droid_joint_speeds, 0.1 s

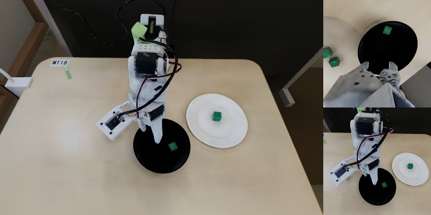R joints 4 23 -38 87 49, 281 -16 108, 29 -2 -96, 72 66 20, 37. Camera 441 -11 456, -54 6 -84, 5 100 4

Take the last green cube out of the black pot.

[-0.22, 0.03, 0.05, -0.06, -0.38, 0.67]
